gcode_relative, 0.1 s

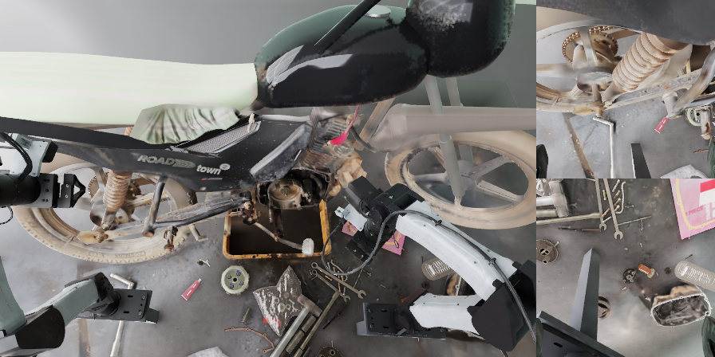R 177 -291 519, 2 -15 -99, 76 -64 12, 98. L 196 444 706, 48 -1 -88, -1 -100 1, 98. Camera -93 -13 1325, 48 0 -88, 5 -100 2

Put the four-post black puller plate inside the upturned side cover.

T1 G91 G1 X-15.1 Y10.0 Z-22.1 A-1.6 B0.9 C5.8 S98.2
